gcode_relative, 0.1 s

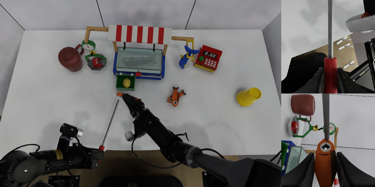R 301 44 164, 76 65 -5, -1 9 100, 28. L 126 133 160, 10 -61 -78, -28 -77 57, 16. Camera 127 2 757, 31 -1 -95, -2 -100 0

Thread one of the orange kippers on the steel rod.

T1 G91 G1 X-0.3 Y0.1 Z-0.3 A0.0 B0.0 C0.0 S21.6
T2 G91 G1 X0.0 Y0.0 Z0.0 A0.0 B0.0 C0.0 S0.0
